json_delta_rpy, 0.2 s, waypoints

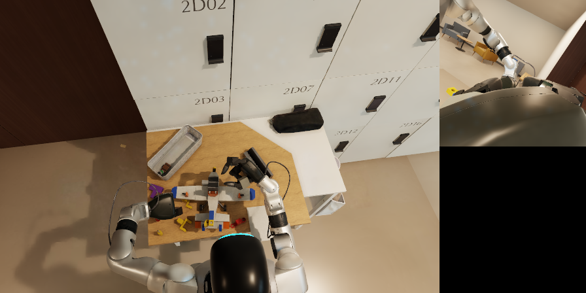R 308 3 257, -39 91 15, 82 28 49, 26, tips -29 67 130, -28 99 125, -56 43 54. L 275 208 71, 33 -4 -94, -12 -99 0, 10, tips 6 76 128, 2 91 129, 43 42 58. Camera -32 39 1115, 47 -3 -88, -7 -100 0

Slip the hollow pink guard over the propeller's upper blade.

{"right": {"position": {"x": 0.2, "y": 0.1, "z": 0.8}, "rotation": {"roll": 0.0, "pitch": -0.1, "yaw": 0.3}, "grip": 0.34, "thumb": {"thumb_x": 0.1, "thumb_y": 0.5, "thumb_z": -0.1}, "index": {"index_x": 0.1, "index_y": -0.3, "index_z": -0.1}}, "left": {"position": {"x": 3.8, "y": -13.2, "z": 34.5}, "rotation": {"roll": -3.5, "pitch": 0.4, "yaw": 1.4}, "grip": 0.00, "index": {"index_x": 0.0, "index_y": 0.1, "index_z": 0.1}}}
